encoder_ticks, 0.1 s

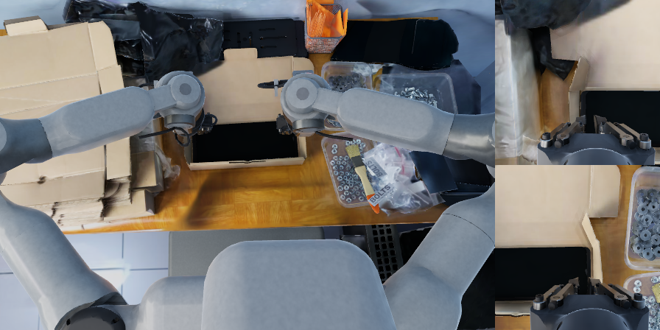R joints 28 48 -75 108 162 -21 72, 423 -116 84, 9 1 -100, 4 -100 0, 16. L joints 150 52 -98 -102 -163 21 -68, 429 119 74, 7 1 -100, 4 -100 -1, 14. Camera 91 1 1241, 21 0 -98, -2 -100 0
2363,2594,1191,3271,3891,1811,2864,16,3753,2637,928,887,194,2291,1269,14

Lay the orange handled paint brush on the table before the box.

2396,2533,1196,3344,3889,1802,2881,16,3711,2600,911,821,196,2276,1254,14
